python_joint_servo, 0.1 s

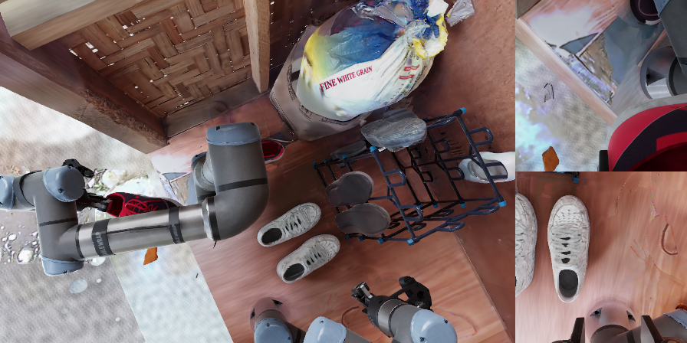R joints -54 -66 -94 -118 95 27, 272 -150 414, -16 -2 -99, 14 -99 0, 44. L joints 75 -75 -102 -114 98 117, -244 378 321, 30 -23 -93, 66 -65 37, 11. Camera 143 207 1368, 3 7 -100, 90 -43 0
right.servo_j([-0.939, -1.149, -1.649, -2.062, 1.650, 0.476])
right.gripper.move(0.044)
left.servo_j([1.306, -1.308, -1.776, -1.989, 1.707, 2.042])
left.gripper.move(0.011)

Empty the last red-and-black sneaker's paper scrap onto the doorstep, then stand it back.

right.gripper.move(0.045)
left.servo_j([1.120, -1.062, -1.779, -2.083, 1.666, 2.364])
left.gripper.move(0.000)
